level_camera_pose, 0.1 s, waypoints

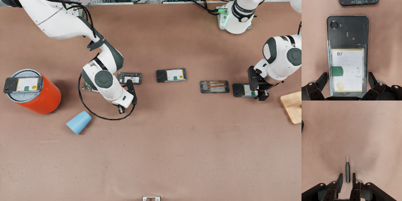R -174 1035 336, 5 100 2, 29 0 -96, 25. L 548 1046 421, 0 100 0, 2 0 100, 89. Camera 1047, -2 94 33, 100 2 0
R457759334505600502529500404025 L637762355500600500502500600089

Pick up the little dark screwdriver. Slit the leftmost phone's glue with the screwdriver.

R457760334505600502528500404025 L637761355500600500502500600089
